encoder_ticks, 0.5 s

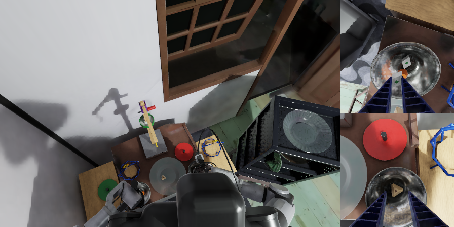R joints -26 -42 62 -111 -10 64 -34, 316 -109 87, 47 17 -86, 34 -94 0, 39. L joints 6 51 -33 -121 30 74 -82, 163 254 67, 1 0 -100, 79 62 1, 18. Camera 48 59 1342, 46 -1 -89, -4 -100 -1
1749,1573,2756,781,1938,2771,1660,39,2120,2625,1671,669,2393,2888,1118,18

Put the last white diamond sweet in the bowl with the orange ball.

1749,1573,2756,781,1938,2771,1660,40,2111,2597,1651,736,2377,2849,1137,10
